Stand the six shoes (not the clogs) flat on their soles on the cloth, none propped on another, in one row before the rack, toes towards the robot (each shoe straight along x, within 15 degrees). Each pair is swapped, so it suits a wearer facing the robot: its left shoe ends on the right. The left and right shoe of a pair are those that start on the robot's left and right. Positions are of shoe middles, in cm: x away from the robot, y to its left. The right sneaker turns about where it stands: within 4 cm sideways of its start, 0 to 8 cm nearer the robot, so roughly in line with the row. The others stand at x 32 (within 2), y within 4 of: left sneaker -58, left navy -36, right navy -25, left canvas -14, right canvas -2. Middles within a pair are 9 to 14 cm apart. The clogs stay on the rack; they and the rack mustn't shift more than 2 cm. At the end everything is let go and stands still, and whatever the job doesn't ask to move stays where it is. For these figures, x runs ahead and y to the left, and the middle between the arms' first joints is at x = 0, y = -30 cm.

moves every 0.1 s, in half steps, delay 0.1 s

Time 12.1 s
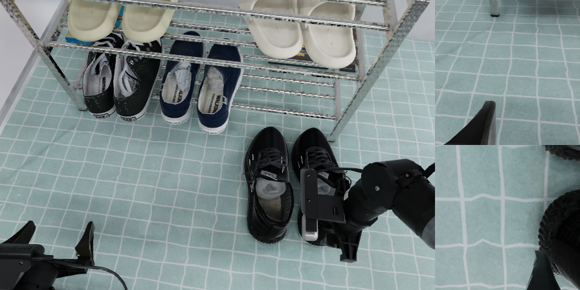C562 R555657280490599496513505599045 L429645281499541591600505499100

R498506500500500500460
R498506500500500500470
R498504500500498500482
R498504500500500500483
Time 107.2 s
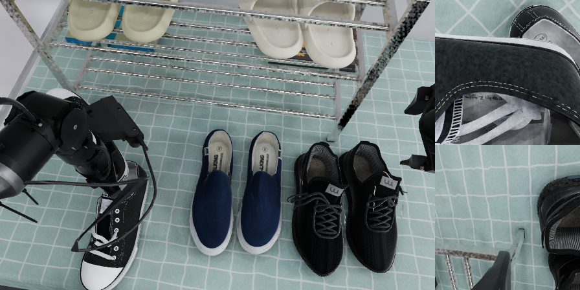C562 R588626316500595530481530407090 L449639303497600508563508422023

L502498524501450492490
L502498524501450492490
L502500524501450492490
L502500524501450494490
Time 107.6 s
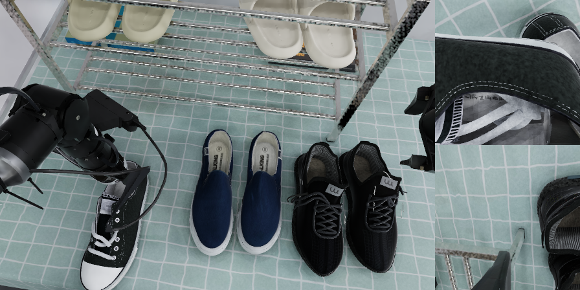C562 R588626316500595530481530407090 L450640306498600506582505443023

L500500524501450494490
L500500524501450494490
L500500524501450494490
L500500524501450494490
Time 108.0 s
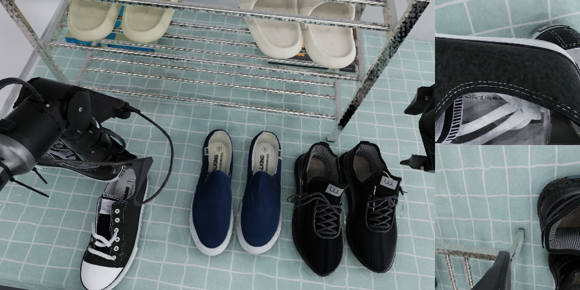C562 R588626316500595530481530407090 L449641308499600504595503468023

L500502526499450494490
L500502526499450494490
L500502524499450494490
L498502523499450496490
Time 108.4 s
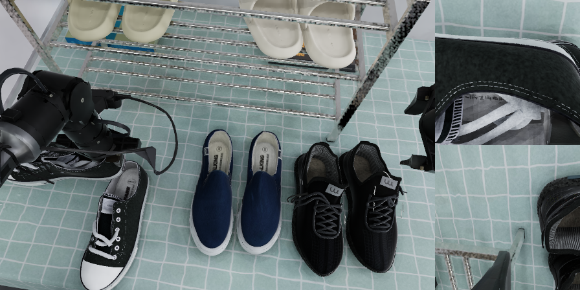C562 R588626316500595530481530407090 L449642312500600503600500496022

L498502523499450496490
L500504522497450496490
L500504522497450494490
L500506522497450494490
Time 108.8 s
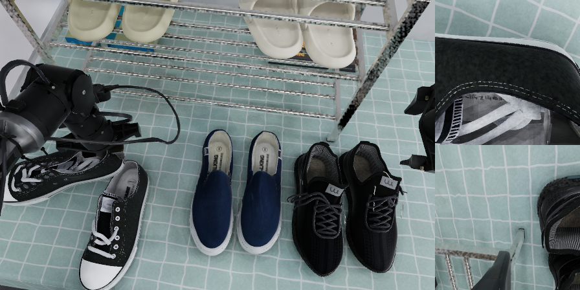C562 R588626316500595530481530407090 L449643315501600503597499524022

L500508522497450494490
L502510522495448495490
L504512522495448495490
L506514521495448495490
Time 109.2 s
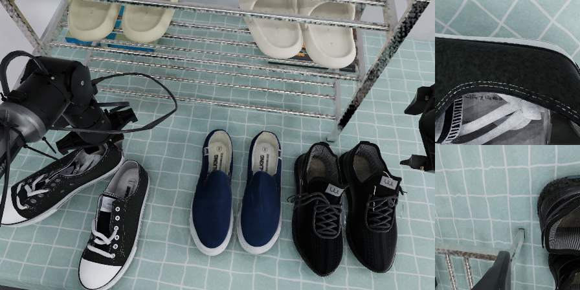C562 R588626316500595530481530407090 L448643319501600502586498550022

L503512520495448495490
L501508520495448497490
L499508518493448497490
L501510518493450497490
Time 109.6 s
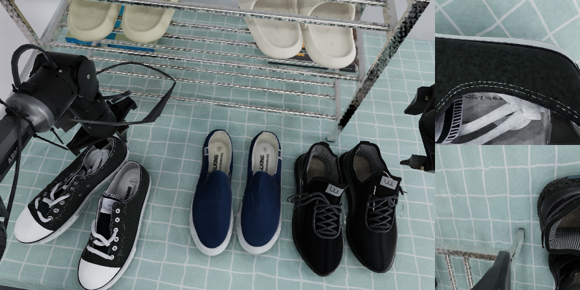C562 R588626316500595530481530407090 L449646323503600503568496573022

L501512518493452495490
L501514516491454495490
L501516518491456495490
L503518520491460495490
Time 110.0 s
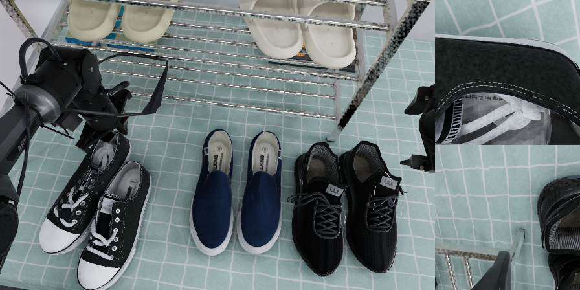C562 R588626316500595530481530407090 L449648328504600502547496588022

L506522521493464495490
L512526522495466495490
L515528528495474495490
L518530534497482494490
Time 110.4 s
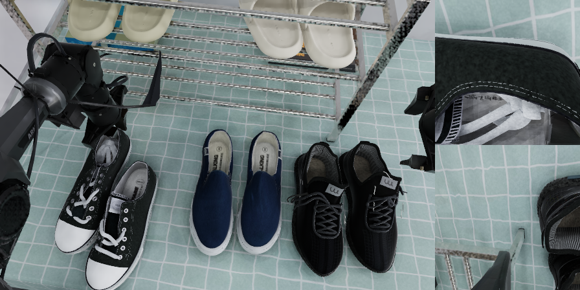C562 R588626316500595530481530407090 L447652333503600501534498594022

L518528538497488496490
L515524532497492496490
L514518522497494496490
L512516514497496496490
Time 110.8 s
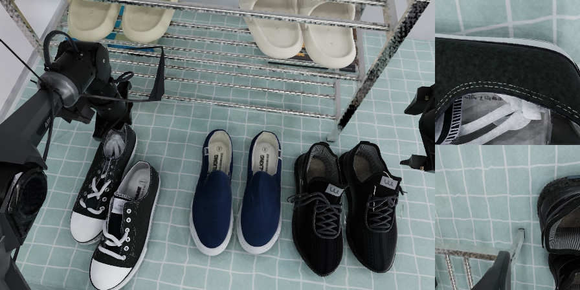C562 R588626316500595530481530407090 L448657339503600501529498596022

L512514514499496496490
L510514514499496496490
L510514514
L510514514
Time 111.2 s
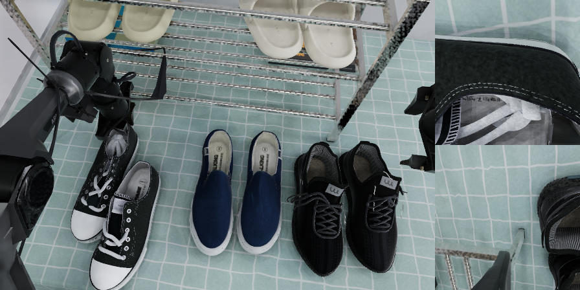C562 R588626316500595530481530407090 L449659340503600499529500596021

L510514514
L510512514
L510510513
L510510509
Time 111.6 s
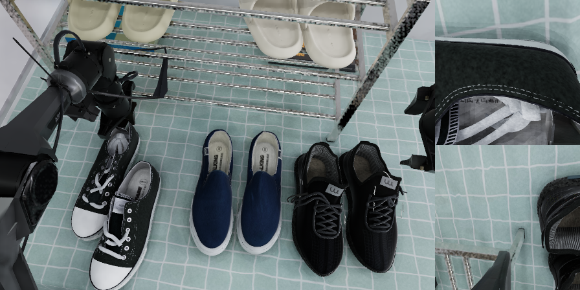C562 R588626316500595530481530407090 L449661342504600499529500596020

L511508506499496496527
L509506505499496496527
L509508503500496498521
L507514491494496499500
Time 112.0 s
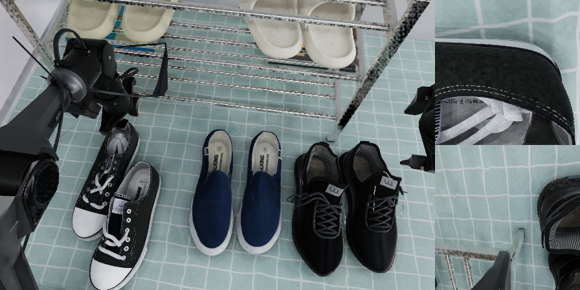C562 R588626316500595530481530407090 L450660344505600503528496596043

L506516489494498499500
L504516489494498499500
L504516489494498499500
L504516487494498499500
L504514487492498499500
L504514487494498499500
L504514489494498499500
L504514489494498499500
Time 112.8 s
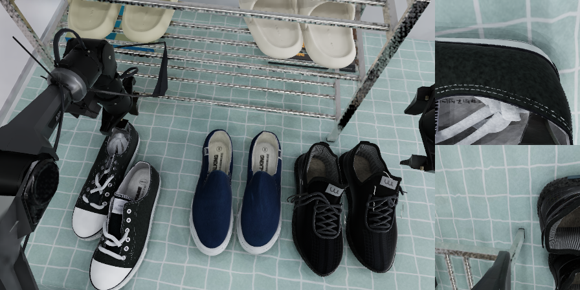C562 R588626316500595530481530407090 L450660344505600503527496596045

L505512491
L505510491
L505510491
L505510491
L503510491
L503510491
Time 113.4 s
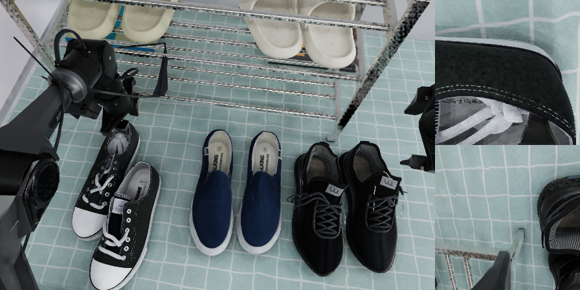C562 R588626316500595530481530407090 L450660344505600502527497596045

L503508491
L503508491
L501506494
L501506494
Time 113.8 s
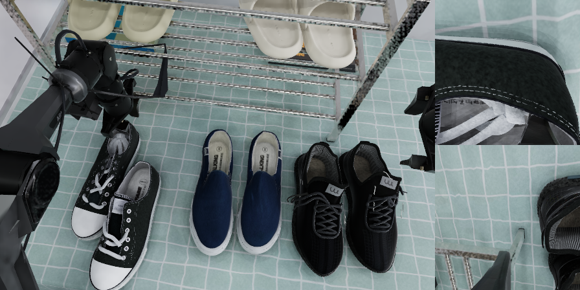C562 R588626316500595530481530407090 L450661344505600501527497596045

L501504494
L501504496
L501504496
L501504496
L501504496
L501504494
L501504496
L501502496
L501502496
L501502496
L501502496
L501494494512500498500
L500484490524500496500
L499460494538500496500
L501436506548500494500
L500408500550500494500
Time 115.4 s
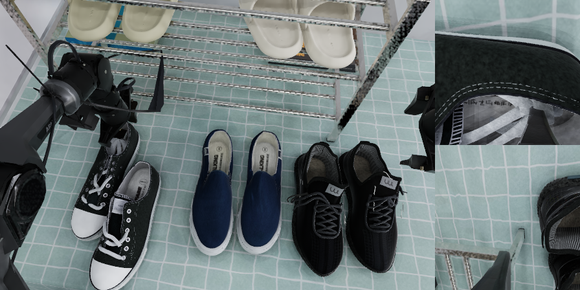C562 R588626316500595530481530407090 L449660340506599510526489596045

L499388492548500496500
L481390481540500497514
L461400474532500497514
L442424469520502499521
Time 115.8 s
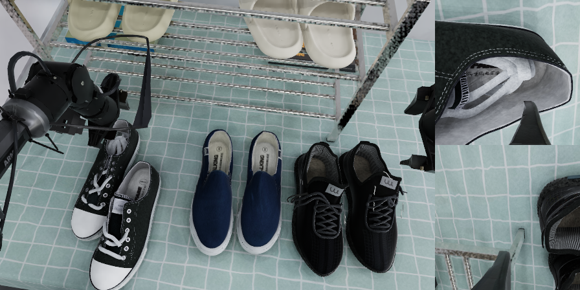C562 R588626316500595530481530407090 L449645336509595531524468591055

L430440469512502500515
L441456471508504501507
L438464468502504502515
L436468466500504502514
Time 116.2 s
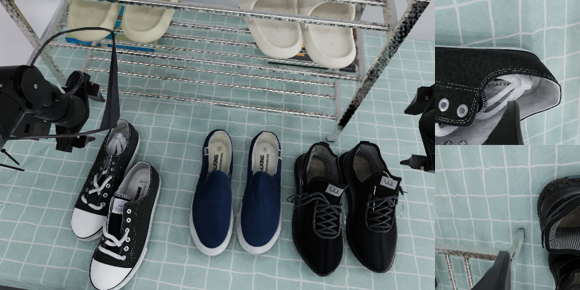C562 R588626316500595530481530407090 L438636331510593537523462590076

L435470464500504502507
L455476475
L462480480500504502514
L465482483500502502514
